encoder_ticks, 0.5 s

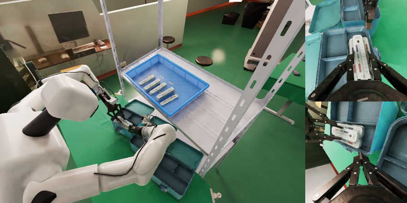R joints 112 -69 -84 39 -49 -77 74, 424 39 142, -9 71 -70, 37 -63 -68, 0. L joints -104 39 68 -49 56 84 -3, 435 150 145, 14 -74 -65, -98 -19 0, 32. Camera 178 -517 1047, 44 54 -72, 77 -64 0
3320,1266,1087,2494,1487,1169,2885,0,863,2495,2821,1487,2683,3004,2014,32

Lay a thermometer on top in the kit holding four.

3319,1266,1084,2495,1483,1173,2887,0,869,2495,2821,1490,2682,3002,2022,44
